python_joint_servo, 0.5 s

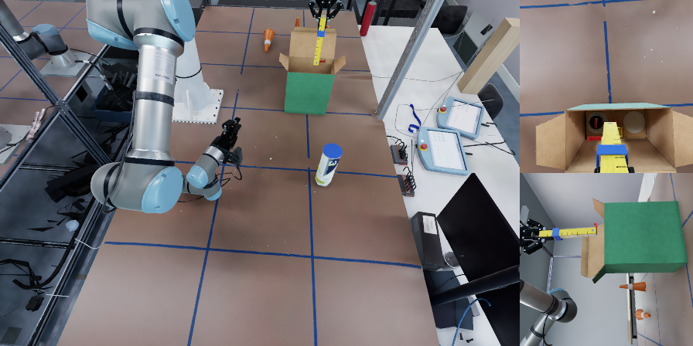R joints 11 -99 88 55 75 96, 275 -343 218, 37 93 3, 2 2 -100, 35. L joints -56 -165 -83 -56 -127 46, 600 19 447, 2 -5 -100, -100 7 -3, 23. Camera 421 -1128 995, -4 57 -82, 100 7 0
right.servo_j([0.200, -1.736, 1.529, 0.962, 1.312, 1.678])
right.gripper.move(0.035)
left.servo_j([-0.974, -2.887, -1.457, -0.971, -2.216, 0.807])
left.gripper.move(0.023)

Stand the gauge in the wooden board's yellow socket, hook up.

right.servo_j([0.595, -1.406, 1.454, 0.942, 1.690, 1.733])
right.gripper.move(0.049)
left.servo_j([-0.935, -2.381, -1.915, -1.812, -2.203, 0.519])
left.gripper.move(0.000)
